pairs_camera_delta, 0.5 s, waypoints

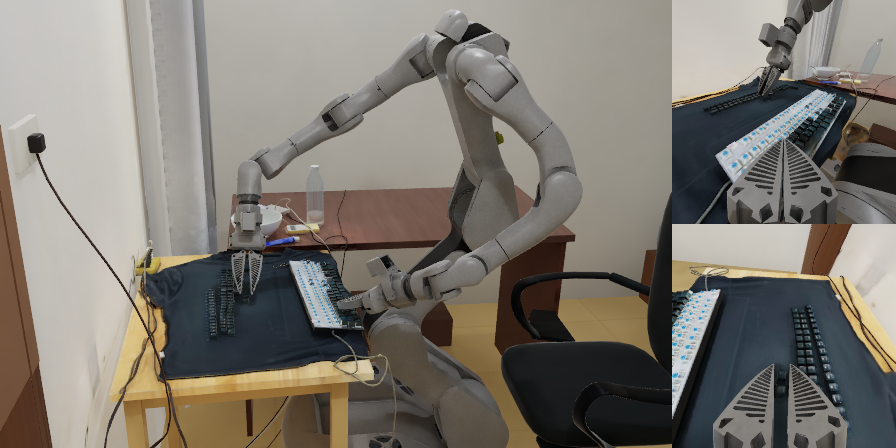R -250 181 1939, 0 97 -25, -99 -3 -13, 22. L 15 213 1842, -69 25 68, 63 -27 73, 0. Camera 874, 0 -94 -34

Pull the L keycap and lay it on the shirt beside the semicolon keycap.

R: position x=+6 y=-1 z=-1 rotation rx=-0.4 ry=+0.7 rz=+0.0
